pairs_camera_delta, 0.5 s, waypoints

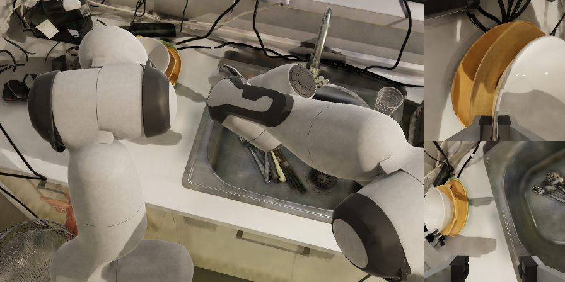R 48 -85 1179, -46 12 88, 70 66 27, 44. L -229 -160 1329, 17 1 99, 26 -97 -3, 4. Camera 1415, 0 -46 -89

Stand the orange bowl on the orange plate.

R: position x=+0 y=+0 z=+1 grip=+1 | L: position x=-5 y=-3 z=+11 rotation rx=+1.2 ry=-0.8 rz=+1.2 grip=-4
